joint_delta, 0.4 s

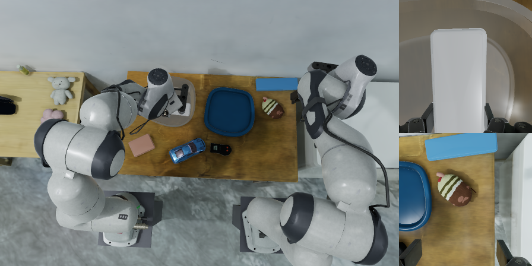R joints -17 -12 -1 -137 9 122 -22, 438 -413 253, 0 14 -99, -3 -99 -14, 88. L joints -2 18 -16 -138 9 154 68, 462 129 47, -2 -2 -100, -100 8 2, 58. Camera 69 -19 1358, 21 0 -98, 4 -100 0

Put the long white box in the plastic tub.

R500500500500500500500501 L472527529503546532463460
